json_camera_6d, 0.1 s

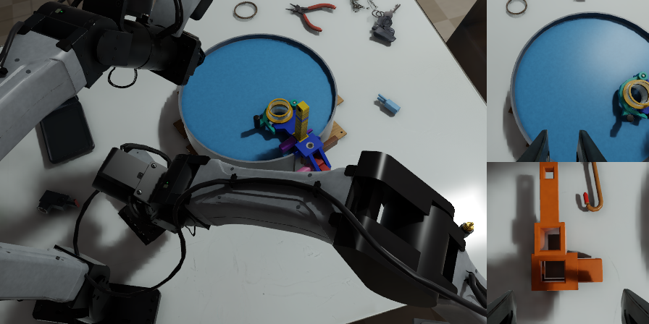R -145 73 740, -29 11 95, 72 -63 29, 71. L -78 -165 670, 41 -14 90, 83 47 -30, 20. Camera 737, -7 -47 -88
{"right": {"position": [-0.145, 0.073, 0.740], "rotation": [-0.633, -0.767, -0.101, 0.718, -0.631, 0.293], "gripper": 0.071}, "left": {"position": [-0.078, -0.165, 0.670], "rotation": [0.380, -0.871, -0.312, 0.828, 0.470, -0.304], "gripper": 0.020}}

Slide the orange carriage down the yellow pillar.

{"right": {"position": [-0.145, 0.077, 0.748], "rotation": [-0.647, -0.756, -0.096, 0.711, -0.644, 0.281], "gripper": 0.072}, "left": {"position": [-0.078, -0.165, 0.670], "rotation": [0.379, -0.871, -0.313, 0.830, 0.469, -0.302], "gripper": 0.020}}
